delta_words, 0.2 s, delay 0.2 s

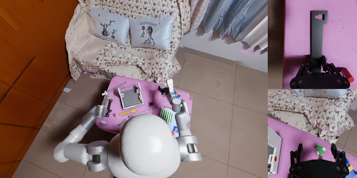R 238 1034 438, -15 57 81, 98 -1 19, 69. L -270 1244 286, 1 97 25, 99 3 -15, 23. Camera 1262, -1 93 37, 100 2 0

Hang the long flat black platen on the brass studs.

L right 2 up 17 near 1 tipaway 0 close 23
